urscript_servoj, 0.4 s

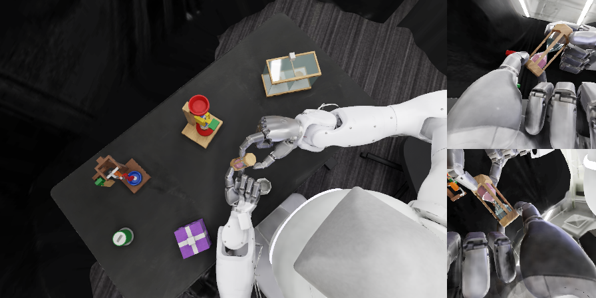R joints 38 -60 28 115 -80 -23 17, 365 -24 287, 0 96 -29, -93 -11 -35, 38, tips -48 -73 200, -46 -120 199, -22 -77 98, -3 -78 93, 16 -85 82. L joints 5 -35 46 107 36 8 -14, 380 5 234, 56 -34 76, -1 -91 -40, 33, tips -49 72 198, -50 113 197, -28 75 100, -8 77 94, 9 86 86. Camera 335 103 996, 14 -13 -98, -69 -72 0
servoj([0.6673, -1.0454, 0.4804, 2.0125, -1.3879, -0.3929, 0.3040]) # right
rq_move(155) # right
set_thumb([-0.048, -0.073, 0.200]) # right
set_index([-0.046, -0.120, 0.199]) # right
set_middle([-0.022, -0.077, 0.098]) # right
set_ring([-0.003, -0.078, 0.093]) # right
set_little([0.016, -0.085, 0.082]) # right
servoj([0.0956, -0.6040, 0.8064, 1.8628, 0.6265, 0.1385, -0.2513]) # left
rq_move(167) # left
set_thumb([-0.049, 0.072, 0.198]) # left
set_index([-0.050, 0.113, 0.197]) # left
set_middle([-0.028, 0.075, 0.100]) # left
set_ring([-0.008, 0.077, 0.094]) # left
set_little([0.009, 0.086, 0.086]) # left

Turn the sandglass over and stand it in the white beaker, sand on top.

servoj([0.6670, -1.0558, 0.4839, 2.0139, -1.3797, -0.3904, 0.3117]) # right
rq_move(109) # right
set_thumb([-0.051, -0.066, 0.201]) # right
set_index([-0.049, -0.128, 0.200]) # right
rq_move(206) # left
set_thumb([-0.049, 0.071, 0.198]) # left
set_index([-0.050, 0.114, 0.197]) # left
